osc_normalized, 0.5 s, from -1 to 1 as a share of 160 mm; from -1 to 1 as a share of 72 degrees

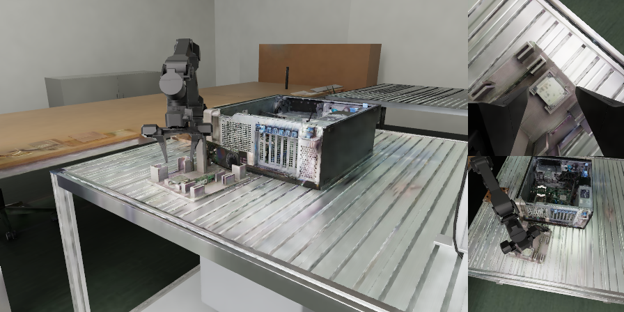R 501 -162 84, 38 -9 -92, -27 -96 -1, 60. Camera 1390 -309 373, -90 31 -30, 32 95 0

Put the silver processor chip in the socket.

[-0.006, 0.003, -0.170, 0.000, 0.000, 0.000, -0.42]
